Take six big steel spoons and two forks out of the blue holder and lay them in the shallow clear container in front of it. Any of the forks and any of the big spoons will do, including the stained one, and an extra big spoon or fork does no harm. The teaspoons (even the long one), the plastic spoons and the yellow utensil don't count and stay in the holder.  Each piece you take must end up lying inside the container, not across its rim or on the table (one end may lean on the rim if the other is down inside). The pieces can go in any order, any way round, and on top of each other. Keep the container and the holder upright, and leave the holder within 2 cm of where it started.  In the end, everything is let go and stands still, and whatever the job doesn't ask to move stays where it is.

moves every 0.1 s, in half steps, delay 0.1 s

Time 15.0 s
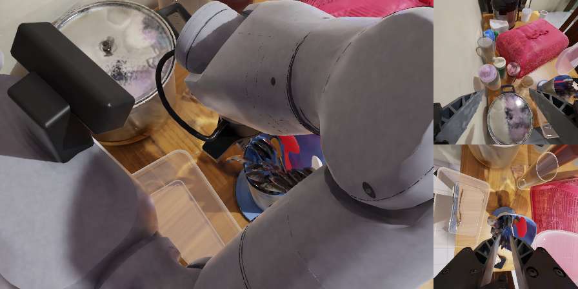C563 R514685346515597517565477573016e532568286 L472641416550582527550498413083e378578353

hold
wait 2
R501512501
R501524501
R500532500499504501500
R499532499e488504530
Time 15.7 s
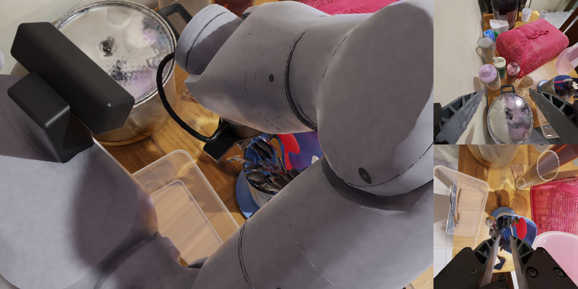C563 R514688347516597517565477572016e531569289 L472641416550582527550498413083e378578353

R500532500500504500500e487504532
R503532500
R499534499499502501500
R499526499
R503526500
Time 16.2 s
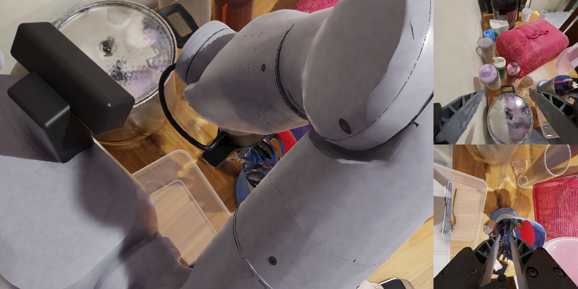C563 R514695347516597517567477571016e530571296 L472641416550582527550498413083e378578353

R504528504
R506532503
R504524501
R504512501499502499492
R506502505500502500493
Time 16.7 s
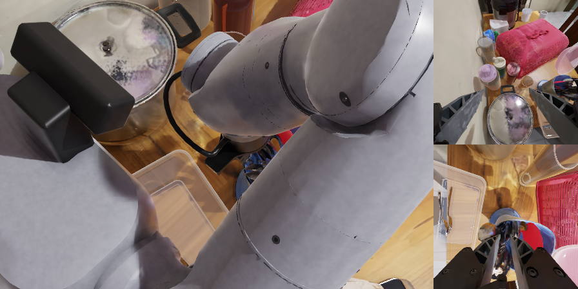C563 R515700348516597517567477571012e531574300 L472641416550582527550498413083e378578353

R504500504500500500489
R503500500500500500493
R501502499500500500495
hold
hold
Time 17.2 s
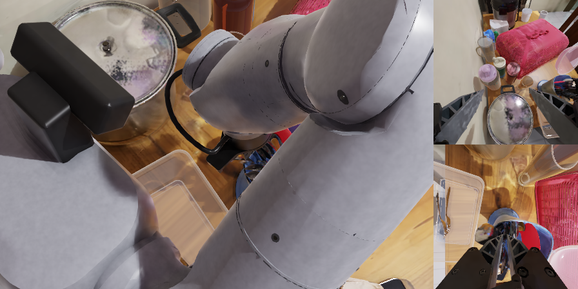C563 R515700349516597517567477571005e531574299 L472641416550582527550498413083e378578353

R497476494
R494452492501502499496
R490416490504502496496
R487394488504500496496
R487382490
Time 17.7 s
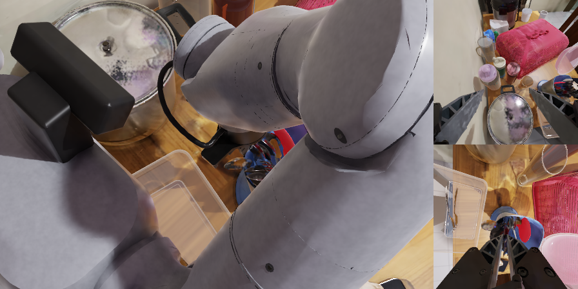C563 R514689346517597516567476570005e528568291 L472641416550582527550498413083e378578353

R487382490e453454395
R488380492504498501496e445462398
R493378493
R509398476505496510496
R523420453505490521496e522520375
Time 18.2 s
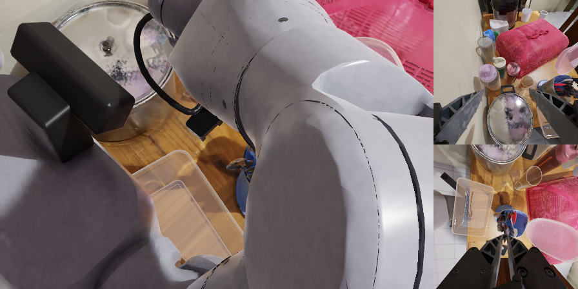C563 R511661341516598516566478572005e521561266 L472641416550582527550498413083e378578353

R525438438505488530496e521534369
R525442436508486527496
R519446436507486528496
R515448437507486531496
R509466467506492520496
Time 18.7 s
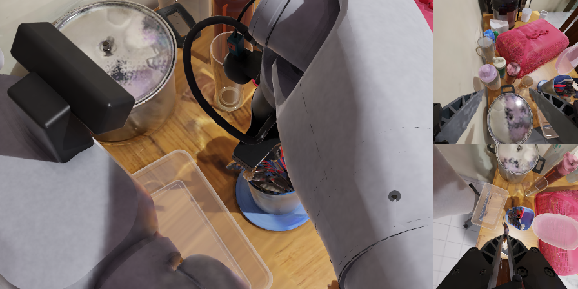C563 R516646322487598517559494581005e528570238 L472641416550582527550498413083e378578353

R504486496506498505496
hold
hold
hold
R500504503500500503496e504502501
R503522508502498510496e514504508
